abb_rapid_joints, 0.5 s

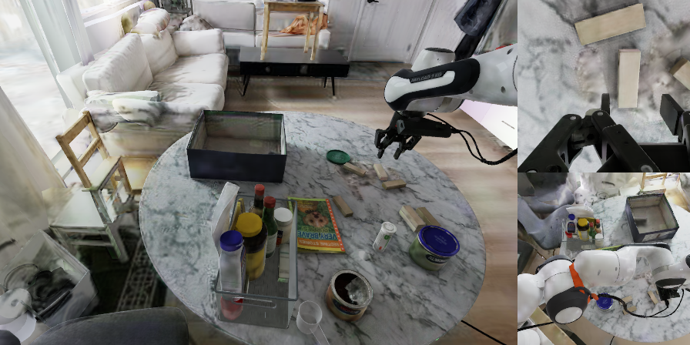R joints -14 54 -24 -70 24 123 -1, 670 -382 80, 4 -2 -100, 65 76 1, 53. Camera 369 454 597, 59 -51 -63, -63 -78 5
MoveAbsJ [-13.7,53.8,-24.1,-69.7,24.4,123.1,-0.9], vmax, fine, tool0;
g_MoveTo 53.1;

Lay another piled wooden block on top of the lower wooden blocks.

MoveAbsJ [-13.5,55.5,-24.7,-66.8,23.9,120.9,1.5], vmax, fine, tool0;
g_MoveTo 52.7;
